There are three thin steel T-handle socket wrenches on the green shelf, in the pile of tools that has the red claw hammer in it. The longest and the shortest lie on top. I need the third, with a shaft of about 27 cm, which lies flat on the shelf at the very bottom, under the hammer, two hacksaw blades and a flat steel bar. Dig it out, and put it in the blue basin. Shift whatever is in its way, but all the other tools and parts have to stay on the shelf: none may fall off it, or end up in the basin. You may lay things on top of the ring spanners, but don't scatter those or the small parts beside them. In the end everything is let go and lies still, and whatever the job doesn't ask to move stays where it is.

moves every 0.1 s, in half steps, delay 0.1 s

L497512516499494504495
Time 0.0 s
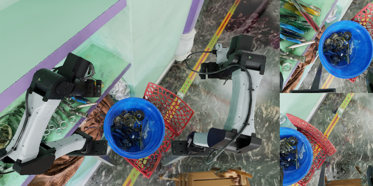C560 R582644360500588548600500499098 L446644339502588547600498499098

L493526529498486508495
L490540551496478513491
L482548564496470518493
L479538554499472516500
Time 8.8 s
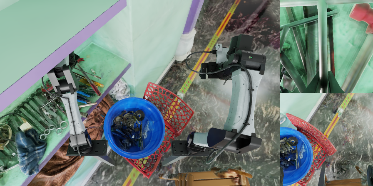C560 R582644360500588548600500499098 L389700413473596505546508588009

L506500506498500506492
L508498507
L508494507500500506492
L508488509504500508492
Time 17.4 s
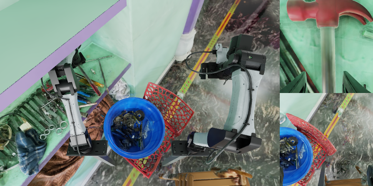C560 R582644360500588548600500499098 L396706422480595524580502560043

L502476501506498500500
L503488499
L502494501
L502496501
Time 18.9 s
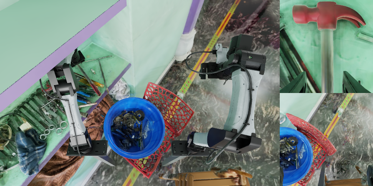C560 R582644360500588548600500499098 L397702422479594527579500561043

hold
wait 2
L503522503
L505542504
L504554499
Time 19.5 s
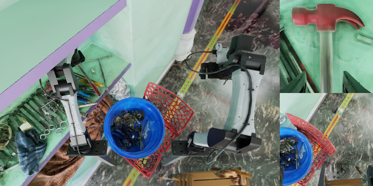C560 R582644360500588548600500499098 L396703423479594528579499561043

L506556495
L506546495
L506542495
L506534495496502501493
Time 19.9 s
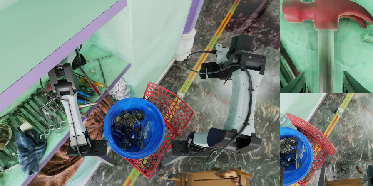C560 R582644360500588548600500499098 L396710423479594528579499561043

L505526497496502501493
L503522497496502501460
L503518499496502501463
L501518496496500501481
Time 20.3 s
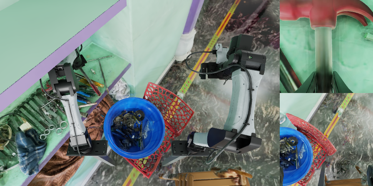C560 R582644360500588548600500499098 L397711423480594529579499561020

L501518496496500501481
L501518496496500501481
L502500501
L501482503
L500458508
L495434522
L492424537507502504490
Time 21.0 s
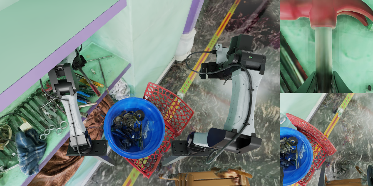C560 R582644360500588548600500499098 L397709420481595523579501561019

L491424541510502503490
L492448533510502503490
L494474525507502504490
L497492516
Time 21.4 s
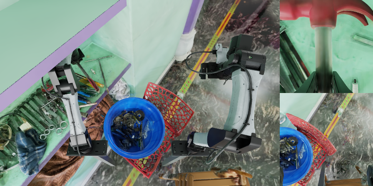C560 R582644360500588548600500499098 L397699424480595525579500561019

L498494514
L498490514
L498488514
L496488513
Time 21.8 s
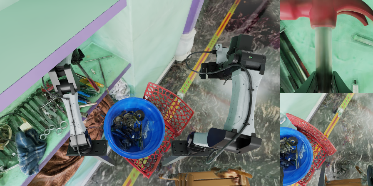C560 R582644360500588548600500499098 L397700424480595525579500561019

L496488513
L510490520
L526494525505500504490
L542500539508498507490
L563506553512498510490
L572510571515498511490
L568512578519496512490
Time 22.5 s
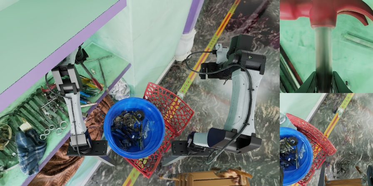C560 R582644360500588548600500499098 L403703427479594526579501561019

L538502558515496511490
L522500549515494511490
L518498550515494513490
L508508542513496511490
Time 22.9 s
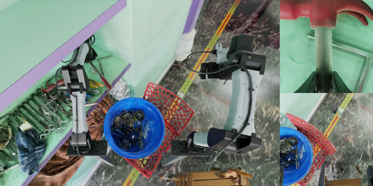C560 R582644360500588548600500499098 L413708435477593530579500561019

L501524530506496506490
L503528516
L503530511
L503518511501500503490
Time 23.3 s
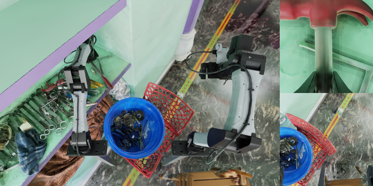C560 R582644360500588548600500499098 L413711438475592531578500563019

L501520511499500502490
L501520511499500502517
L503520511499500502517
L503520511499500502514
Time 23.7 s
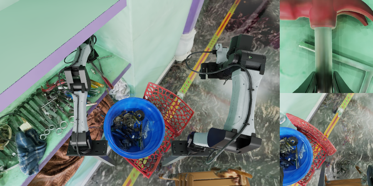C560 R582644360500588548600500499098 L413711438475591532578500563028

L503528505
L502536501494500500500
L503540499493500502500
L505520497495500503505
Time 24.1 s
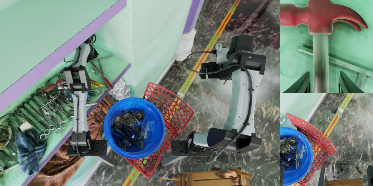C560 R582644360500588548600500499098 L413709440475591534578498563035

L506502494496500505505
L509484490500500506500
L512464487501500509500
L494454473498500506500
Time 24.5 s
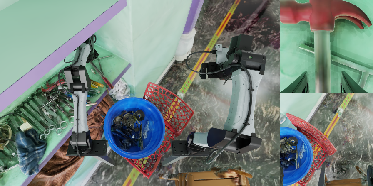C560 R582644360500588548600500499098 L413710438474591532578499563039

L474446462496498501500
L454456446488496498493
L442470438483494495493
L432482437482494492500
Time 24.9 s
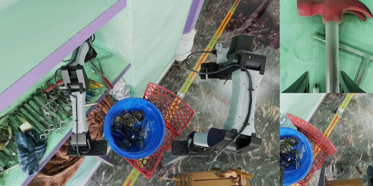C560 R582644360500588548600500499098 L411703432474592529577501564035

L433486435482496492494
L441484435482498490494
L446480437484500491500
L446478439484500491494
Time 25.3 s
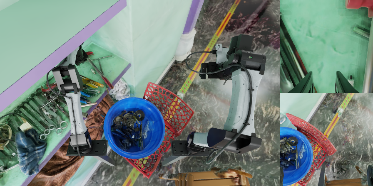C560 R582644360500588548600500499098 L400701421478596517573505568028

L445480434484500491494
L444482438484500491500
L446484437486500491500
L451486443488500492500
